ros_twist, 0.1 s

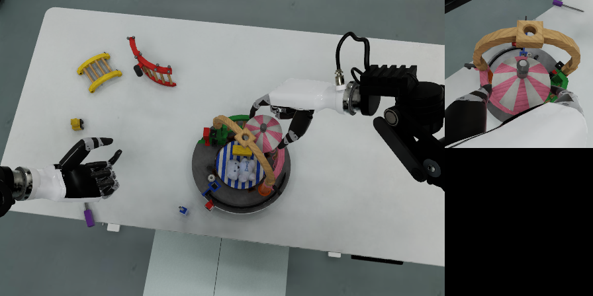R 412 -62 152, -52 48 -71, 67 74 0, 72, tips -26 118 206, -29 201 209, -39 127 163, -60 130 156, -82 134 150. L 357 238 148, 84 -53 -12, -22 -13 -97, 36, tips 28 111 189, 30 183 200, 37 127 148, 58 132 142, 80 136 135. Camera 184 -1 773, 29 4 -96, 9 -100 -1

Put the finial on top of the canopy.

right_twist: {linear: {x: 0.008, y: 0.004, z: -0.029}, angular: {x: 0.06, y: 0.03, z: -0.12}}
right_gripper: {position: 0.028}
right_thumb: {thumb_x: 0.000, thumb_y: 0.000, thumb_z: 0.000}
right_index: {index_x: 0.000, index_y: 0.000, index_z: 0.000}
right_middle: {middle_x: 0.000, middle_y: 0.000, middle_z: 0.000}
right_ring: {ring_x: 0.000, ring_y: 0.000, ring_z: 0.000}
right_little: {little_x: 0.000, little_y: 0.000, little_z: 0.000}
left_twist: {linear: {x: 0.000, y: 0.000, z: 0.000}, angular: {x: 0.00, y: 0.00, z: 0.00}}
left_gripper: {position: 0.039}
left_thumb: {thumb_x: 0.000, thumb_y: 0.000, thumb_z: 0.000}
left_index: {index_x: 0.000, index_y: 0.000, index_z: 0.000}
left_middle: {middle_x: 0.000, middle_y: 0.000, middle_z: 0.000}
left_ring: {ring_x: 0.000, ring_y: 0.000, ring_z: 0.000}
left_little: {little_x: 0.000, little_y: 0.000, little_z: 0.000}
